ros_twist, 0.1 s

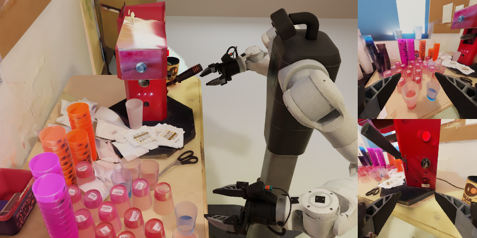R 256 -399 154, 90 37 -25, 37 -93 -1, 80. L 258 409 263, 92 -31 -24, -32 -95 -1, 80. Camera 325 980 965, 3 -80 -60, -100 -4 0

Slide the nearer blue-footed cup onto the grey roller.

right_twist: {linear: {x: 0.000, y: 0.000, z: 0.000}, angular: {x: 0.00, y: 0.00, z: 0.00}}
right_gripper: {position: 0.080}
left_twist: {linear: {x: -0.015, y: -0.027, z: -0.295}, angular: {x: 0.05, y: 0.03, z: 0.44}}
left_gripper: {position: 0.080}
